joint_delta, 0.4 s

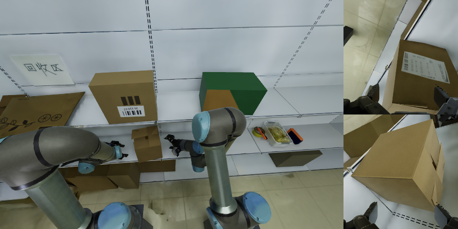R joints 101 -48 135 -225 -59 70, 473 67 217, 52 63 -58, 42 40 82, 88. L joints 106 -67 134 -162 -132 78, 426 380 215, 24 -62 -74, 90 43 -6, 87. Camera -90 67 1123, 69 -4 -72, -7 -100 -1

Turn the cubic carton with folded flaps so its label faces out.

R512548469468469560500 L494548466515503532499
